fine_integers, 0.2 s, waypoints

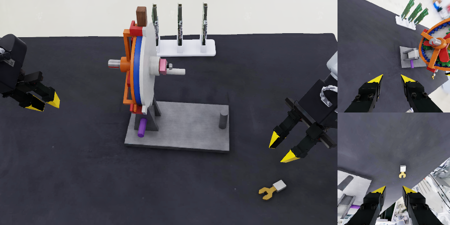R 521 -218 97, -22 54 -81, -93 -36 2, 36. L 622 272 171, 18 -43 -89, -19 -90 40, 38. Camera 128 17 686, 66 0 -75, -4 -100 -3
52140,-21752,9680,-22313,15462,7297,3582,62190,27157,17132,26877,-2036,3026,3847

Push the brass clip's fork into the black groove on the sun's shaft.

50389,-23687,8185,-22428,15022,7334,3148,62171,27166,17115,26866,-2040,3031,3918
